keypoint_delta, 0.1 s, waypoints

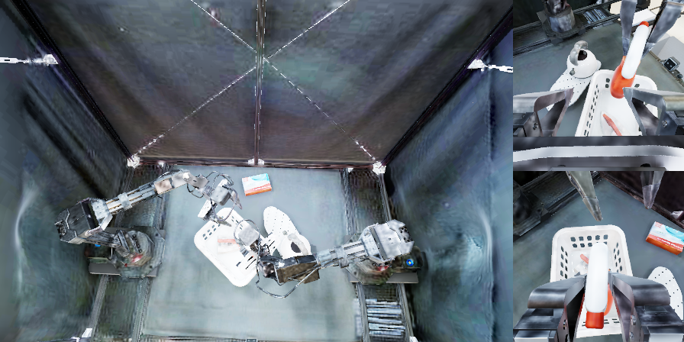R -18 982 226, -46 72 53, 74 -1 67, 19. L -57 973 317, 69 60 -40, -51 1 -86, 62. Camera 1261, 2 89 45, 100 -2 0

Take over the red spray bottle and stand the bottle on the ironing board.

R531495542493499487460500466 L500501500499500500500500500
